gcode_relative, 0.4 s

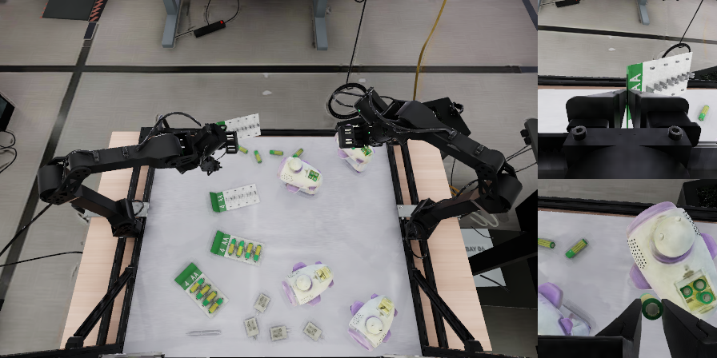R 220 -255 218, 37 15 -92, 14 -98 -11, 13. L 239 175 224, 78 -20 -59, -10 -97 20, 1. Camera -287 16 1031, 42 0 -91, 1 -100 1

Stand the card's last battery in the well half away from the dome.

T1 G91 G1 X-2.7 Y-34.8 Z-23.9 A-4.9 B1.2 C-2.6 S0.0
T2 G91 G1 X-18.3 Y78.8 Z-82.3 A-17.8 B21.1 C13.1 S0.0
